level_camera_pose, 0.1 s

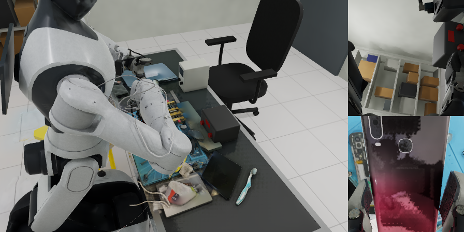R -112 833 915, -1 93 36, 98 8 -19, 80. L -119 667 1065, 63 -9 -77, -11 97 -20, 94. Camera 909, 0 66 75, 100 0 0
R472708479499593536598508481080 L470667516563491423489597480094

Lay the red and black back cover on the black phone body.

R471712479505594534599500484066 L470667516563490423489597480095
